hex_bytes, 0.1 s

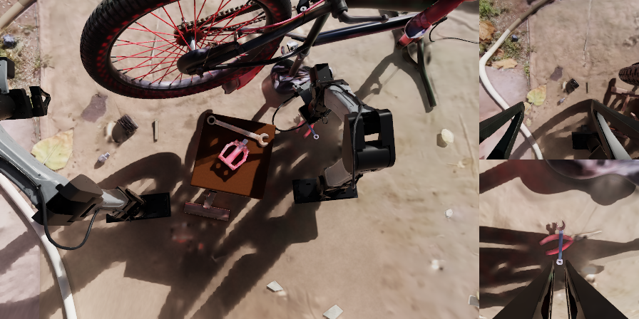R 248 1057 328, 0 100 2, 84 -1 54, 18. L -523 734 272, -6 87 49, 100 2 8, 98. Camera 1158, 0 99 16, 100 0 0

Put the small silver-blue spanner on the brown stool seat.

7FC805834800800800D05800800800800800800000
